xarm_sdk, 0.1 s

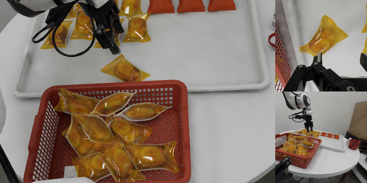R 662 81 99, 2 -24 -97, 100 9 0, 73. Camera -97 -209 855, 61 21 -76, 19 -97 -12
arm.set_servo_cartesian([661.6, 81.3, 98.7, 179.9, 13.7, 95.4])
arm.set_gripper_position(701)

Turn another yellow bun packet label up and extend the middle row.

arm.set_servo_cartesian([661.7, 82.1, 91.0, 179.7, 14.0, 96.7])
arm.set_gripper_position(700)
